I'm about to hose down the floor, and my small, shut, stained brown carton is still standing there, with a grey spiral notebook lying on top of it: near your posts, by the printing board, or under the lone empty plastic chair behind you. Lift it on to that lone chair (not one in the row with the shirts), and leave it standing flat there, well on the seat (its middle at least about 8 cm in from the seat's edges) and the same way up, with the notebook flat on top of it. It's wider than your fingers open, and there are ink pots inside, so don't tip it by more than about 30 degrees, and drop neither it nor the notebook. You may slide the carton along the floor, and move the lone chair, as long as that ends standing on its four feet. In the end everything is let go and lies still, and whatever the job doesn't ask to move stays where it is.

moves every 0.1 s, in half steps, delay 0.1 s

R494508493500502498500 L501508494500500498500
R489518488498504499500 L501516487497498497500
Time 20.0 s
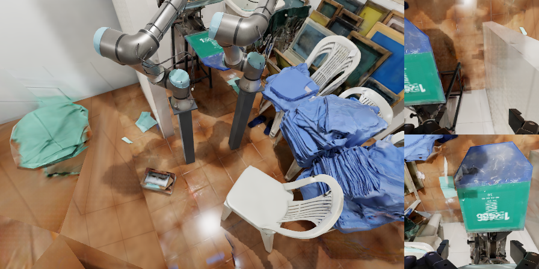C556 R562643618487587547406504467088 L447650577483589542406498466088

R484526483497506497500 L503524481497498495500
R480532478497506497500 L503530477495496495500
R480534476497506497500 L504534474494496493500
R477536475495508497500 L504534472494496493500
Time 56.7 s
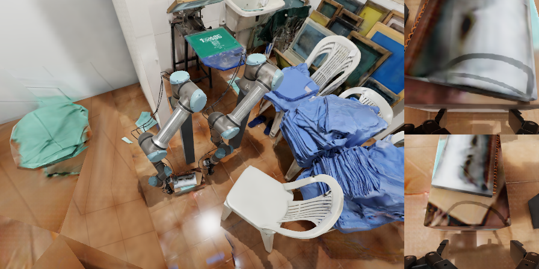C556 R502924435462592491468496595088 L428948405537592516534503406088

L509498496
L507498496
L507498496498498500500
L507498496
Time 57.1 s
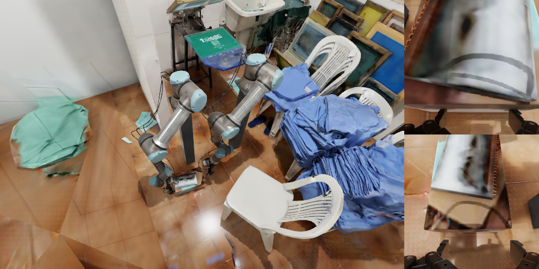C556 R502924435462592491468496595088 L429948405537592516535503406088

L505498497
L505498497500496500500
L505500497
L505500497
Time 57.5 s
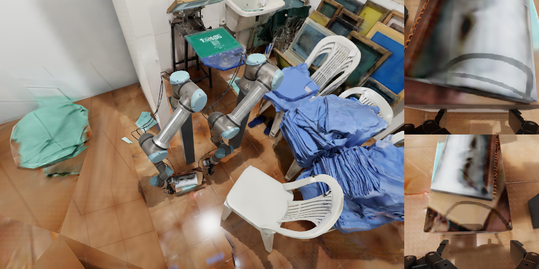C556 R502924435462592491468496595088 L430948405536592516535502406088

L506500499
L506498499
L508498500
L506498501
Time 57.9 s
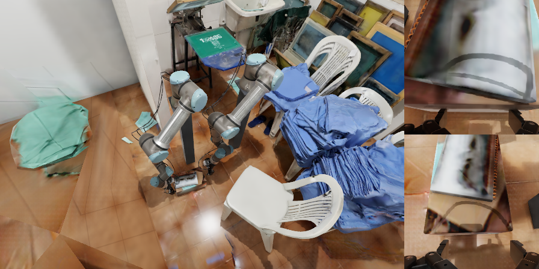C556 R502924435462592491468496595088 L431948404536592517536503407088

L504500499
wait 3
R501512498
R501524496498498500500
R503536495
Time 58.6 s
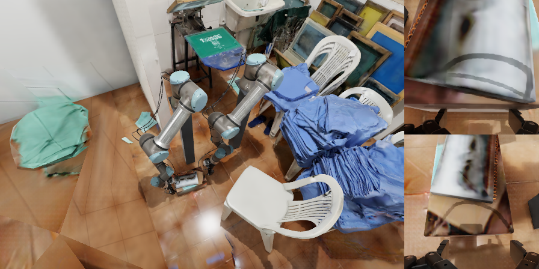C556 R502924435462592491468496595088 L432948404536592517537503407088

R507544496
R507548494
R507550494500498500500
R507550494
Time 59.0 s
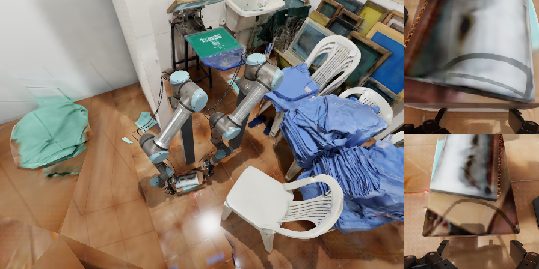C556 R502928434462592490467497594088 L432948404536592517537503407088

R505540497
R505540497500498498500
R505542497
R505544497
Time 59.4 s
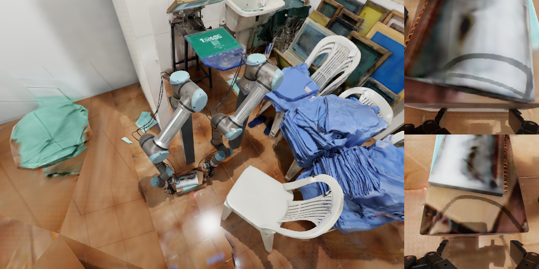C556 R502934433462592490467497594088 L432948404536592517537503407088

R505544495500496498500
R503542495
R505540495
R503538497
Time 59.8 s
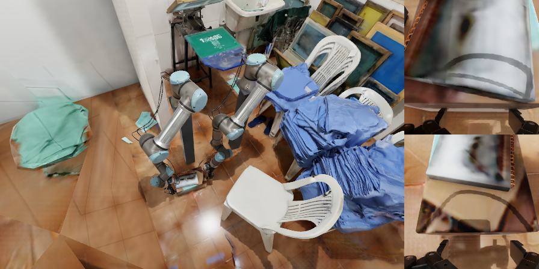C556 R502939432463592489466497594088 L432948404536592517537503407088

R503534497
R504526499
R500522498 L502500501
R497518497
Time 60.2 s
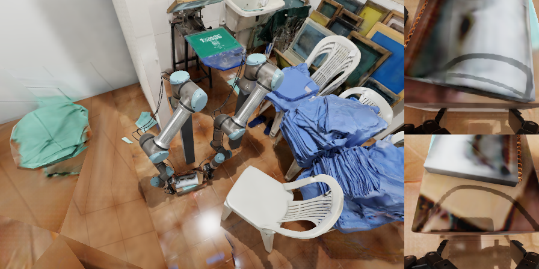C556 R502942432463592489465497594088 L432948404536592517536503407088

R493516496 L504500501
R493514496
R491514496 L504500501
R491512498 L504500501
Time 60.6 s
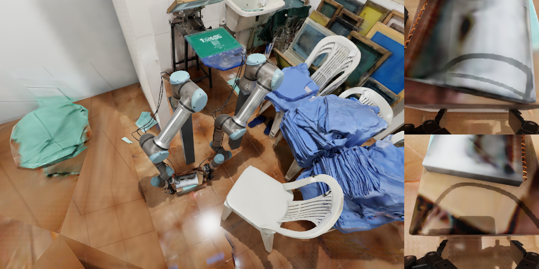C556 R502944431463592489465497594088 L432948404536592517536503407088

R491512498 L504500501
R492510500 L504500501
R494510499 L504500501
R494510499 L504500501
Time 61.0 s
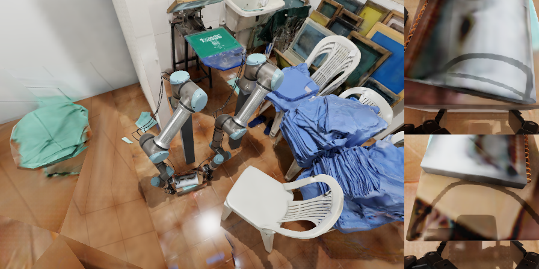C556 R500945430463592489465497594088 L432948404536592517537503407088

R494508499 L504500501
R494508499
R493506498
R491504498
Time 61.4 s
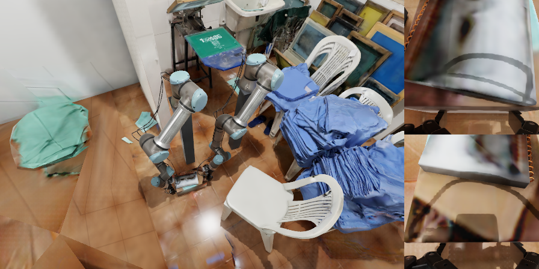C556 R500946430463592489465497594088 L432948404536592517537503407088

R491504498 L502500501
R491504496
R489504497 L502500501
R489504497
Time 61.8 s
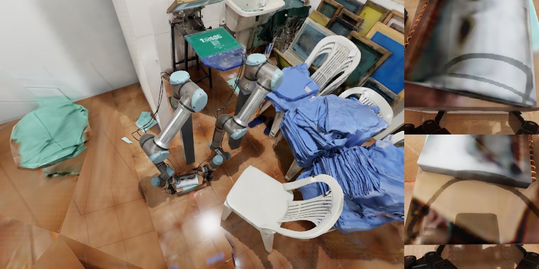C556 R500947430463592489465497594088 L432948404536592517536503407088

R489504497 L504500501
R489502497 L505500503
R489500497 L505500503
R489498497 L505500503
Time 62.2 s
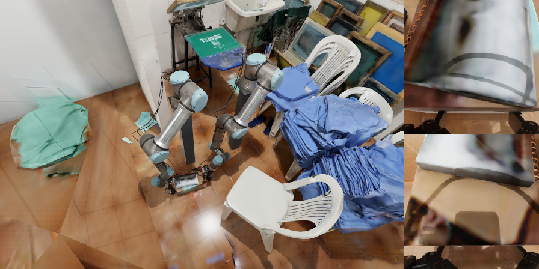C556 R499948430464592489465497593088 L432948404536592517536503407088

R489498498 L505500503
R489496498 L505500503
R489496498 L505500503
R489496498 L505500503
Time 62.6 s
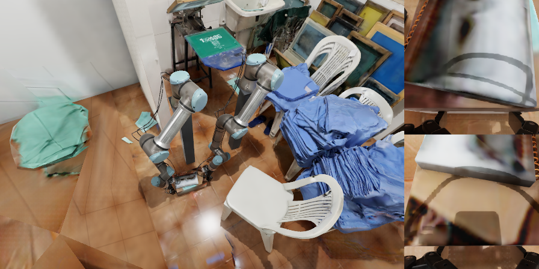C556 R499948430464593489464497593088 L432948404536592516536502407088

R489496498 L505500503
R489496498 L505500503
R489496498 L505500503
R491496498 L505500503
R491496498 L505500503
R491496498 L505500503
R491496498 L505500503
R491484498498500500500 L507488502
R493472498 L509476502
R493460496 L510464500
R490450492499498502500 L510458498
R490446492 L510454498
R490452492 L510458498
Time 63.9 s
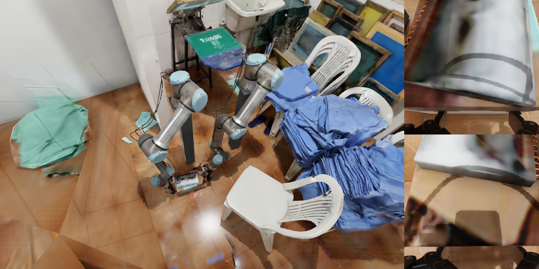C556 R500945430464593489464498593088 L433944404536592517537503407088

R493452489 L513458495
R495452489 L515458494
R497450488499498502500 L518458491500498498500
R499448488 L520456491
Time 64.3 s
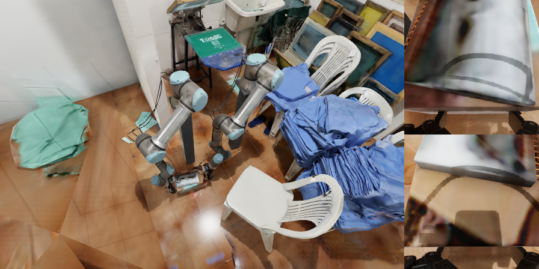C556 R501940430465593488463498593088 L434939403536592517537503407088

R499446488499496502500 L520456489500496498500
R501446487 L522456488
R501446487 L522456488
R501448487 L522456488500496500500
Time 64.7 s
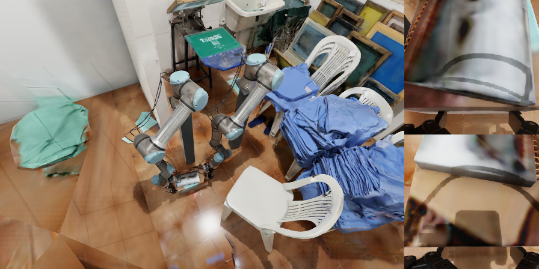C556 R502935429465593488462498592088 L436934402536592517538502407088

R503448487499496502500 L522456488
R503448487 L524456488
R503450487 L524456488502496500500
R505450486 L526458488
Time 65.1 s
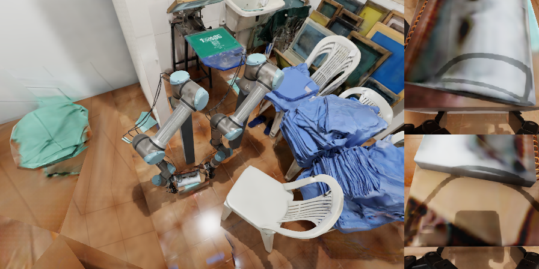C556 R504930429465593487461498592088 L438929400535592517539502408088

R505450486499496502500 L526458488501496498500
R505450486 L526458488
R505448486 L526458488500496498500
R505448486499496502500 L526456488
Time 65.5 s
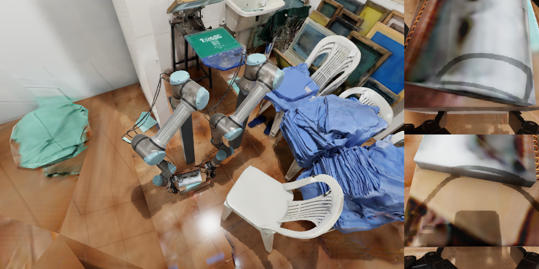C556 R506925428465593487459498591088 L441924399535592518541503409088

R503458487 L522464488
R503458487 L522464490
R503456487 L522464490502496500500
R503454487499498502500 L524462490
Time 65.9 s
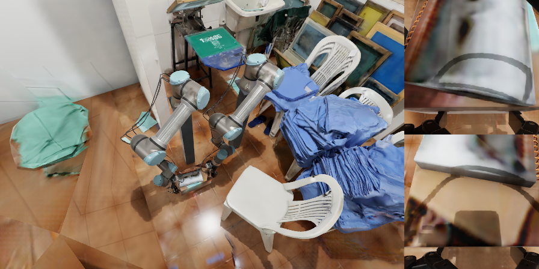C556 R508920427466593486458498591088 L443919397535592518542502409088

R505452486 L524460490
R505450486499498504500 L524458490
R505450486 L524456490500496498500
R505448486499498502500 L524456488
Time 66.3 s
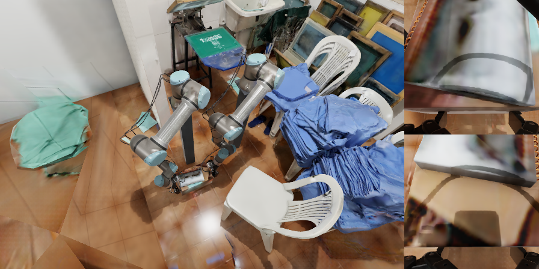C556 R510916426466593486457498590088 L446915396534592519543503410088

R505448486499498502500 L524456488
R502456489 L520464491
R503456489 L520464491
R503456489499498502500 L522464490500498500500
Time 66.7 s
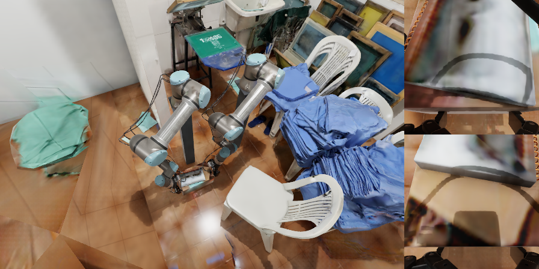C556 R512911426466593486456497590088 L448910394535592519544502410088

R505454488 L522462490
R505452488499496502500 L524458490502496500500
R505450486 L524458490
R505450486 L524456490
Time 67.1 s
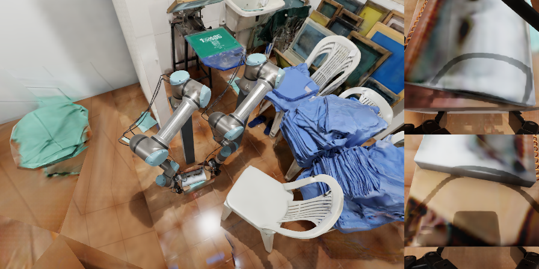C556 R514906425466593485455497589088 L450905393534592520545502411088

R507450486 L524456490501496498500
R507450486497498503500 L524456490
R503458489 L521464493
R503458489 L521464493
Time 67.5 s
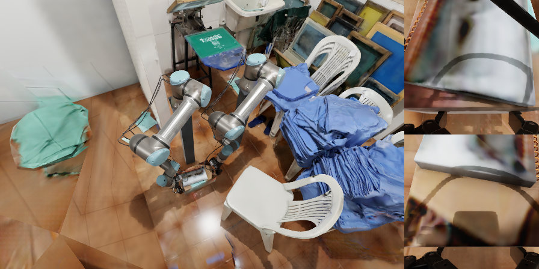C556 R516901424466593485454497589088 L453900391534592520546502411088

R503458489499498502500 L523464492500498500500
R505454488 L522460490
R507452488499496502500 L524458490500496500500
R507450488 L526458488
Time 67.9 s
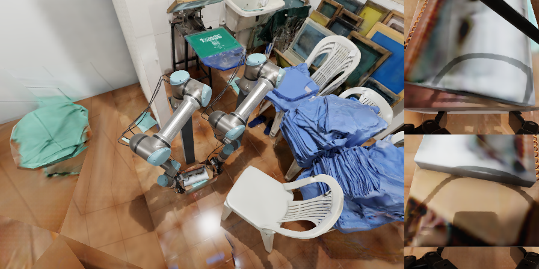C556 R518897424466593484453498588088 L455896390534592521547502412088

R507450488 L526456488
R507450488 L526456488
R507450488499498502500 L526456489500496498500
R503458489 L520464491
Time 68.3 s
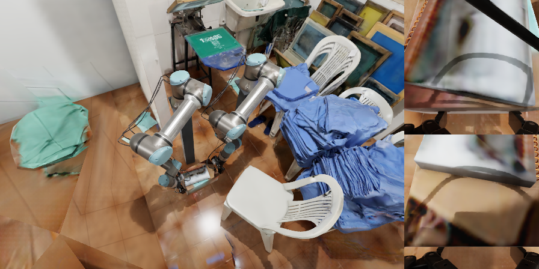C556 R520892423467593484451498587088 L458891389533592521548503412088

R503458489 L520464491
R505458488499498502500 L522464490
R507456488 L524462490502498500500
R507454488499496502500 L526460489502496500500
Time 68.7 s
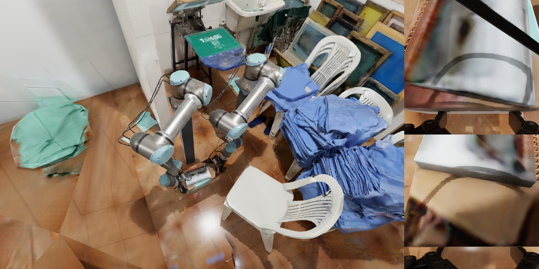C556 R522887423467593484450498587088 L460887387533592521549502413088

R507452488 L526458489
R509450487 L526458489
R509450487499496502500 L526456489500496500500
R509450487 L526456489
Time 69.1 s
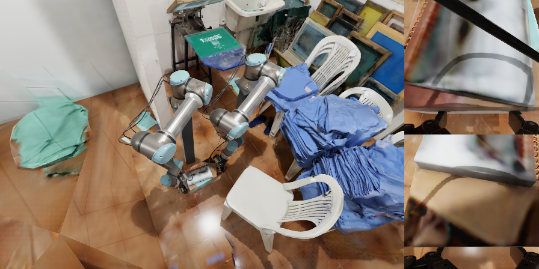C556 R524883422467593483449498586088 L463882386533592522551503414088

R506458490 L523464492
R506458490 L523464492500496498500
R506458490497498503500 L523464492
R506456490 L524462490
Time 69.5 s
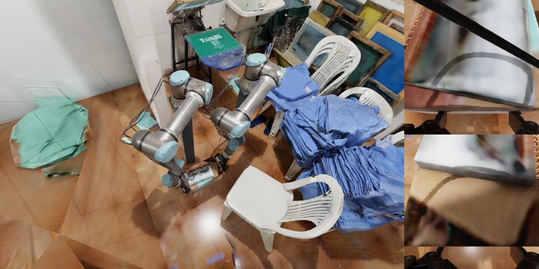C556 R526878421467593483448497585088 L465877385532592522552502415088

R508454490499496502500 L526460489501496498500
R508452490 L526458489
R510452489 L526456489
R510452489499496502500 L526456489502496500500
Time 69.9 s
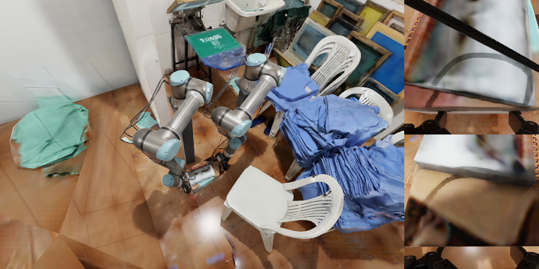C556 R528873421467593482447498585088 L468873383532592523553502415088

R510452489 L526456489
R506460490 L522464490
R502470491 L517474494
R496478493 L512484497
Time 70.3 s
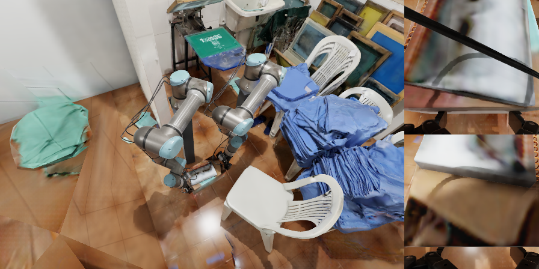C556 R530869420468593482445497584088 L471868382532592523554503416088

R494486493 L508492500
R492488494 L504496501
R492490494 L504496501
R490492494 L502498501
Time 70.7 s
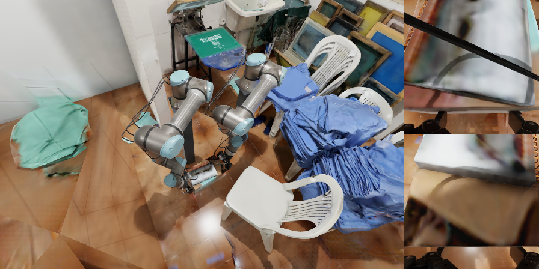C556 R531867420468593482445497584088 L471867381532592524555503416088

R490492494 L502498501
R490494494 L502498501
R490494494 L502498501
R490494494 L502498501
R490494494 L502498501
R490494494 L502498501
R490494494 L502498501
R490494494 L502498501
R494484493499498502500 L508488498500498498500
R498472492 L514478497
R500462492 L519468493500496498500
R504456491499496502500 L525460492500494498500
R504452491 L527458491
R506452490497494503500 L527456491502494500500
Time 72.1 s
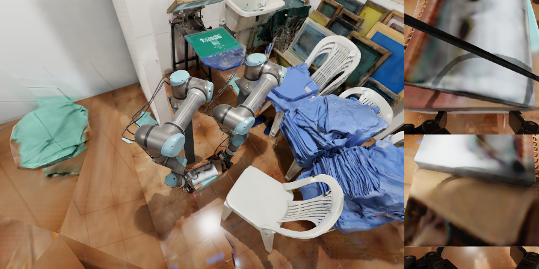C556 R532864420468593481444497583088 L473864381532592524556502417088

R506450490497494503500 L527456491
R506450490497494503500 L527456493502494500500
R502460491 L521464495
R502460491 L521464495
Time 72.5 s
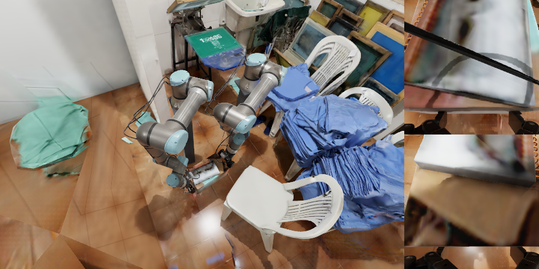C556 R533859420468593480442497581088 L476859379531592524558502418088

R504458491 L523464494
R504456491499496502500 L525462494501496498500
R506452490 L527460493
R506452490499496502500 L527458493500494498500
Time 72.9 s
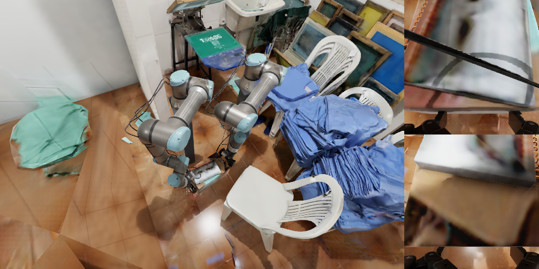C556 R535855420468593480441497581088 L478854378530592525559503419088

R506450490499496502500 L529456493
R506450490499494502500 L529456493500494500500
R506450492497494503500 L529456493
R504460491 L523466494
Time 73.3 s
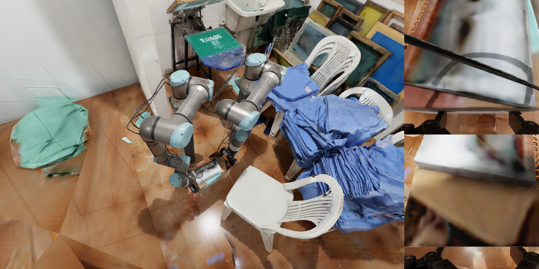C556 R537850420469593480439497579088 L481849377530592525561502421088

R504462491 L523468494502496500500
R506462490496496501500 L525468494
R510460489 L529466493501494498500
R512456489498496500500 L531462492501494498500
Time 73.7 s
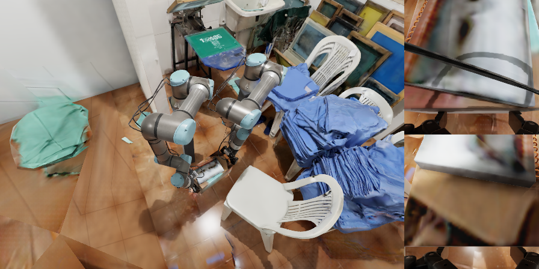C556 R538846420469593478438497578088 L483846376529592526562502422088

R512456489 L533462492501494498500
R514456488499496502500 L533460490
R514456488499496502500 L535460491502494500500
R514456488499494502500 L535460491
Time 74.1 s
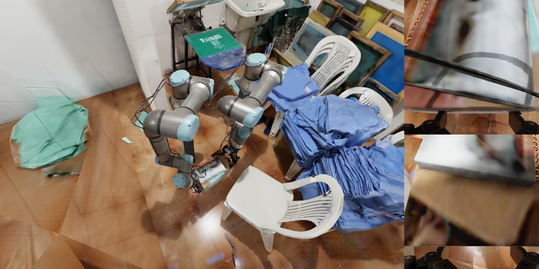C556 R541842419470593478436498577088 L486841374529592526564502423088

R516458488499494502500 L536464489502494500500
R518462487499494502500 L538468489
R519466485499494502500 L540470488501494498500
R521468485 L542472486
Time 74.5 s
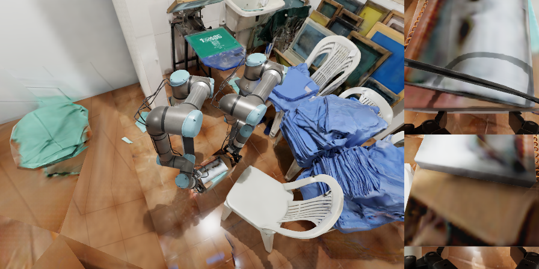C556 R543837419471593477434498575088 L490837372528592527566503425088

R522468482 L544474485501494498500
R522470482497496503500 L543474483
R522470482 L543474483502494500500
R522470482497494503500 L543474483
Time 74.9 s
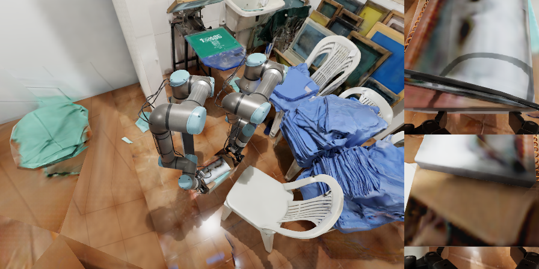C556 R547834417471593477433497574088 L495834370528592528567502426088

R524474482 L545478483
R526476481 L545482483502496500500
R526480481498496500500 L547486482502494500500
R528484479 L547488482
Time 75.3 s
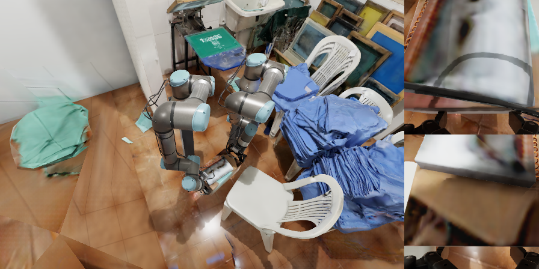C556 R551832416471593476431497572088 L499832368527592529569503427088

R528484479498496500500 L549490482
R528486479 L549490482500494498500
R528486479499496502500 L549490482
R528486479 L549490482
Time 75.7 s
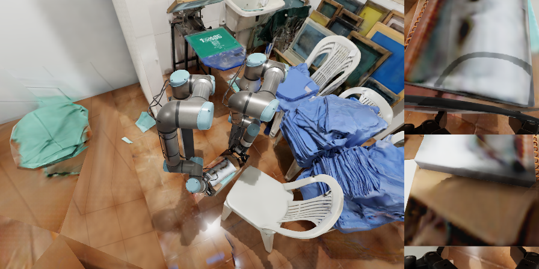C556 R555831415472593475430498571088 L505830365526592529570503429088

R520488481 L538492487
R520488481499496502500 L537492485502496500500
R520490481 L539494484
R523490478497496503500 L543494483502496500500
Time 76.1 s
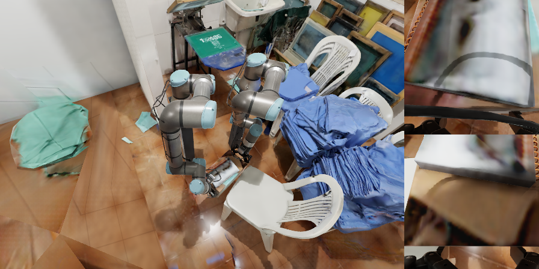C556 R559830413472593475429497570088 L509830363526592529571502430088

R525490477 L545494483502496500500
R527490477496496501500 L547494482501494498500
R530490478 L547496482
R530490478498496500500 L547496482
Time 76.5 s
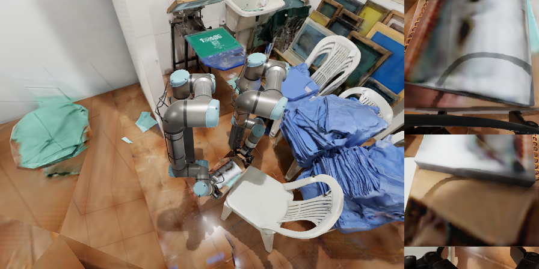C556 R562830412472593474427497569088 L514829360525592530573502431088

R530490478 L547496482502496500500
R520490481 L538498487
R520490481499496502500 L538498487500496500500
R522490480 L538498487
